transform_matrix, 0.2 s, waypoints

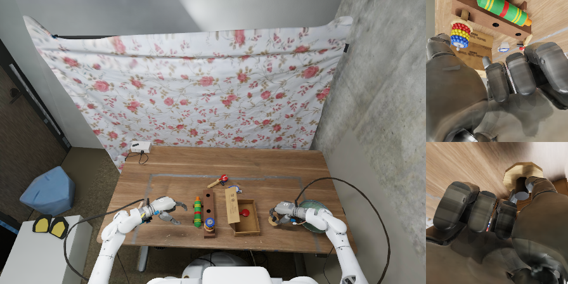R 427 -293 80, -9 17 -98, -93 -36 2, 16, tips -54 -150 232, -53 -175 233, -29 -144 135, -8 -146 131, 11 -151 124. L 386 221 211, -12 -46 -88, 94 -34 5, 62, tips -75 131 225, -76 204 225, -32 151 125, -12 153 123, 9 160 116. Camera -103 62 1332, 67 0 -75, 0 -100 0
right matrix: 0.353 -0.932 -0.087 0.427 -0.916 -0.363 0.170 -0.293 -0.190 0.020 -0.982 0.080; gripper: 0.016; thumb: -0.054 -0.150 0.232; index: -0.053 -0.175 0.233; middle: -0.029 -0.144 0.135; ring: -0.008 -0.146 0.131; little: 0.011 -0.151 0.124
left matrix: 0.322 0.940 -0.116 0.386 0.819 -0.338 -0.465 0.221 -0.476 0.055 -0.878 0.211; gripper: 0.062; thumb: -0.075 0.131 0.225; index: -0.076 0.204 0.225; middle: -0.032 0.151 0.125; ring: -0.012 0.153 0.123; little: 0.009 0.160 0.116

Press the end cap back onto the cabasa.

right matrix: 0.396 -0.915 -0.075 0.439 -0.898 -0.403 0.176 -0.260 -0.191 -0.002 -0.982 0.133; gripper: 0.000; thumb: -0.054 -0.149 0.232
left matrix: 0.323 0.939 -0.117 0.386 0.818 -0.339 -0.465 0.221 -0.476 0.055 -0.878 0.211; gripper: 0.065
